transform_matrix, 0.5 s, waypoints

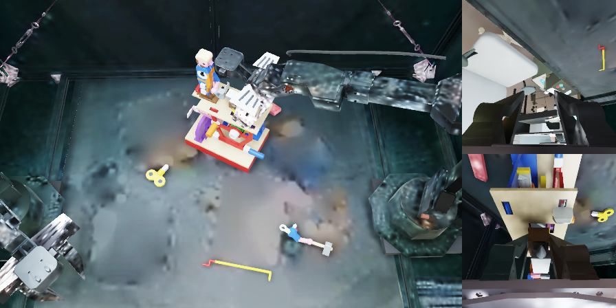R 206 -55 184, 30 42 -86, -86 50 -6, 25. L -192 243 240, -42 -47 -78, 77 -64 -2, 40. Camera -313 -21 961, 45 -1 -89, -1 -100 1
right matrix: -0.403 -0.864 0.301 0.206 -0.757 0.500 0.421 -0.055 -0.514 -0.058 -0.856 0.184; gripper: 0.025
left matrix: 0.486 0.768 -0.417 -0.192 0.607 -0.640 -0.472 0.243 -0.629 -0.024 -0.777 0.240; gripper: 0.040

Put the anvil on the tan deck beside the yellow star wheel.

right matrix: -0.398 -0.869 0.296 0.205 -0.764 0.492 0.418 -0.054 -0.509 -0.060 -0.859 0.177; gripper: 0.000
left matrix: 0.483 0.770 -0.416 -0.193 0.610 -0.637 -0.470 0.242 -0.628 -0.027 -0.778 0.240; gripper: 0.039
